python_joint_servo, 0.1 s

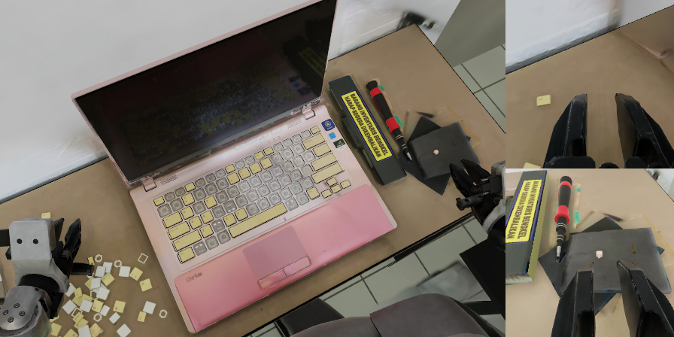R joints 47 -35 -33 -3 53 -2 24, 128 -406 53, 89 -22 -40, -24 -97 -1, 16. L joints -24 50 -16 -7 -42 34 -12, 355 146 41, 74 -45 -51, -54 -84 -5, 19. Camera 70 -1 671, 33 -20 -92, -51 -86 0
right.servo_j([0.816, -0.612, -0.568, -0.048, 0.933, -0.029, 0.422])
right.gripper.move(0.016)
left.servo_j([-0.412, 0.878, -0.281, -0.122, -0.732, 0.600, -0.209])
left.gripper.move(0.019)

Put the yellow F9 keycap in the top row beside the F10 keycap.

left.servo_j([-0.504, 0.841, -0.254, 0.110, -0.739, 0.611, -0.212])
